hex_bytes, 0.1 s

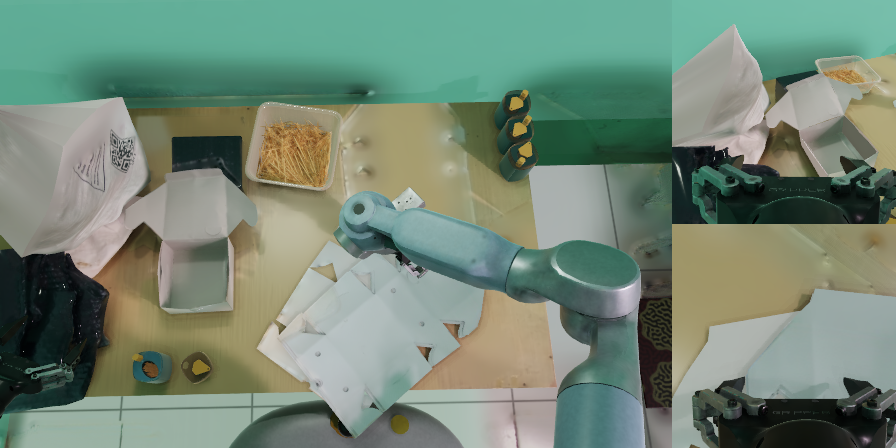R 145 1198 304, 30 95 6, 62 -15 -77, 104. L -447 956 121, 26 60 75, 94 2 -34, 104. Camera 1208, 0 96 29, 100 0 0

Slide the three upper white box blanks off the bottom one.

8238598147E07F3850000800800800800800800000
